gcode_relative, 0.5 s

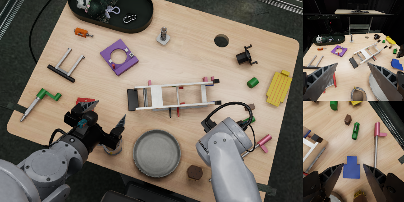R 297 -116 54, 24 -14 -96, -55 -83 -2, 50. L 249 191 164, 80 -13 -59, -16 -99 1, 78. Camera 93 23 937, 27 9 -96, 33 -95 0

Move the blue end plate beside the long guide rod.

T1 G91 G1 X2.6 Y6.0 Z-7.3 A-0.2 B1.2 C-0.1 S49.5
